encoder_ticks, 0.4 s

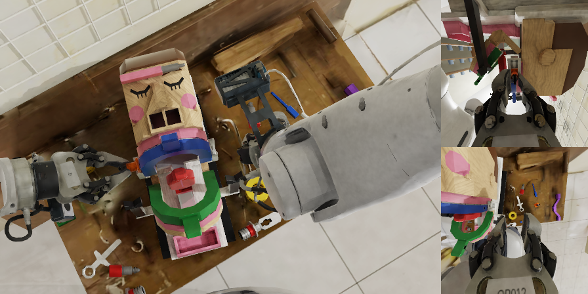R joints 29 -80 -65 -119 84 31 -19, 395 -119 267, 46 5 -88, 16 -99 3, 32. L joints 39 -58 7 -53 -113 40 -44, 414 97 201, 1 -91 -42, 100 1 1, 13. Camera 175 1 1114, 25 -6 -97, -25 -97 0
2382,1142,1311,693,2999,2396,1830,32,2496,1393,2133,1448,757,2504,1544,13

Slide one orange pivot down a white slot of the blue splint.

2382,1142,1311,693,2999,2396,1830,32,2508,1366,2140,1495,772,2497,1519,0
